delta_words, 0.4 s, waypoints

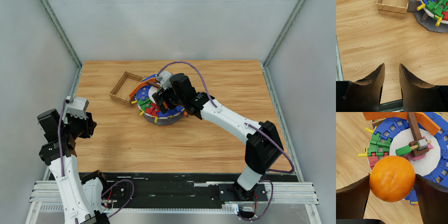R -33 749 496, -61 56 56, 67 0 74, 76. L -326 723 372, 20 54 82, 97 1 -24, 26. Camera 941, -2 86 50, 100 2 0

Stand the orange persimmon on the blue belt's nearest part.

R left 15 down 19 near 3 tipaway 2 ccw 4 tipleft 3 close 14 L right 1 tipaway 0 open 1
